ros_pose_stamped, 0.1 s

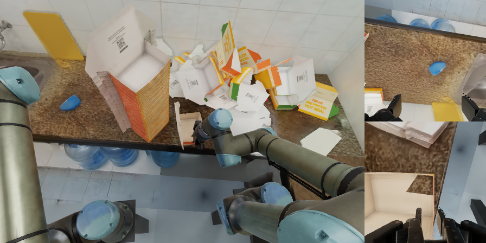R 321 -70 83, 23 17 -96, -97 0 -23, 25. L 379 530 431, 49 1 -87, 0 100 1, 88. Camera -64 64 914, 50 -9 -86, -10 -99 4
right_pose: {position: {x: 0.3210, y: -0.0704, z: 0.0832}, orientation: {x: -0.706, y: 0.693, z: -0.021, w: 0.144}}
right_gripper: {position: 0.0252}
left_pose: {position: {x: 0.3792, y: 0.5302, z: 0.4314}, orientation: {x: -0.001, y: 0.967, z: 0.005, w: 0.254}}
left_gripper: {position: 0.0876}

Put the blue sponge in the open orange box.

right_pose: {position: {x: 0.3407, y: -0.0941, z: 0.0823}, orientation: {x: -0.590, y: 0.795, z: 0.045, w: 0.135}}
right_gripper: {position: 0.0253}
